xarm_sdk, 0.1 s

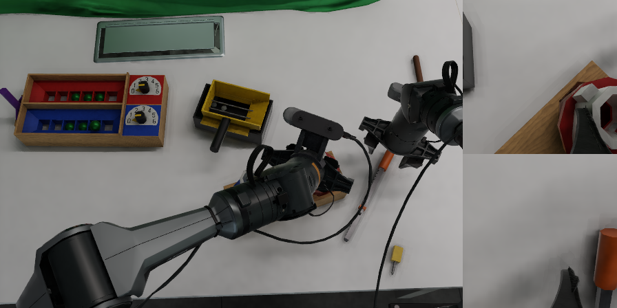R 319 -272 44, 2 -2 -100, -54 -84 0, 55. L 273 -110 143, 50 -31 -81, -46 -88 6, 32. Camera -13 15 858, 39 2 -92, -4 -100 -4
right.set_servo_cartesian([318.9, -272.4, 44.1, 179.8, -1.4, -32.5])
right.set_gripper_position(465)
left.set_servo_cartesian([273.0, -110.4, 142.6, 175.8, -35.7, -25.2])
left.set_gripper_position(271)

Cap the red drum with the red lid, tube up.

right.set_servo_cartesian([319.0, -272.3, 44.3, 179.8, -1.4, -32.5])
right.set_gripper_position(462)
left.set_servo_cartesian([273.0, -110.4, 143.2, 175.8, -35.7, -25.2])
left.set_gripper_position(160)
